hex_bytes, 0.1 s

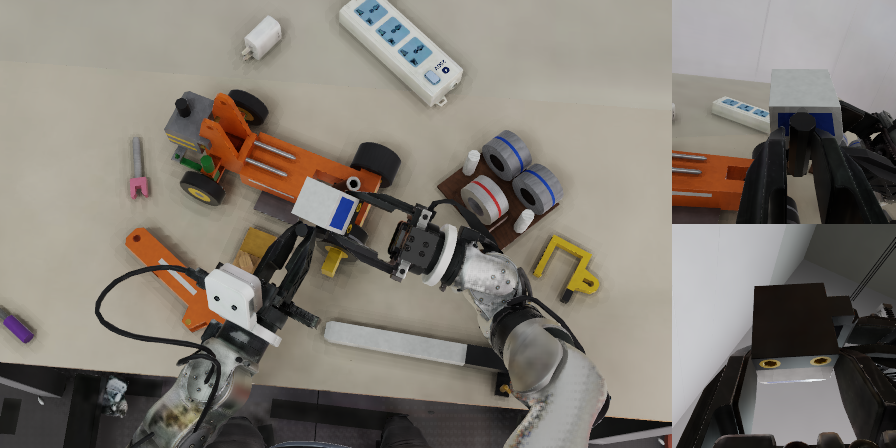R 13 773 269, -92 -24 31, -38 32 -87, 40. L -33 765 245, 48 -8 87, 84 -22 -49, 13. Camera 935, 0 95 32, 100 0 0

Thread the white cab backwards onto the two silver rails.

80080080080080080058C80A7FF7FD800800800FFF
